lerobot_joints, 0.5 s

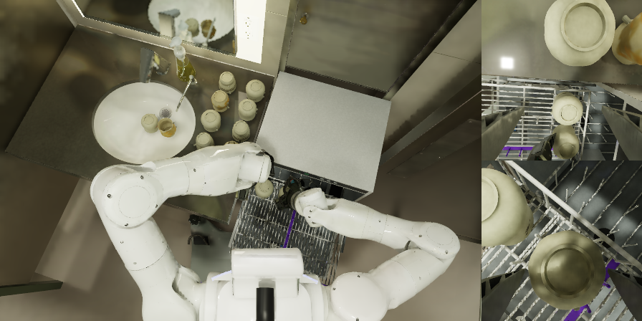R joints -30 -30 -4 -127 114 33 -56, 344 -121 -92, 32 14 -94, 41 -91 0, 77. L joints 135 72 -137 -113 107 -46 35, 357 42 66, 12 2 -99, 98 -18 12, 82. Camera 80 46 1135, 31 2 -95, 3 -100 -1
{"right_j1.pos": -29.6, "right_j2.pos": -29.8, "right_j3.pos": -4.0, "right_j4.pos": -126.6, "right_j5.pos": 113.7, "right_j6.pos": 33.3, "right_j7.pos": -56.2, "right_grip.pos": 90, "left_j1.pos": 134.8, "left_j2.pos": 71.8, "left_j3.pos": -136.7, "left_j4.pos": -113.3, "left_j5.pos": 107.4, "left_j6.pos": -45.7, "left_j7.pos": 34.9, "left_grip.pos": 96}

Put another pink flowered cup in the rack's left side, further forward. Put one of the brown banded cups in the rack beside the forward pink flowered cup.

{"right_j1.pos": -21.5, "right_j2.pos": -29.7, "right_j3.pos": 1.5, "right_j4.pos": -134.0, "right_j5.pos": 129.5, "right_j6.pos": 36.9, "right_j7.pos": -65.8, "right_grip.pos": 90, "left_j1.pos": 127.4, "left_j2.pos": 65.7, "left_j3.pos": -124.2, "left_j4.pos": -111.8, "left_j5.pos": 110.5, "left_j6.pos": -37.4, "left_j7.pos": 41.9, "left_grip.pos": 95}
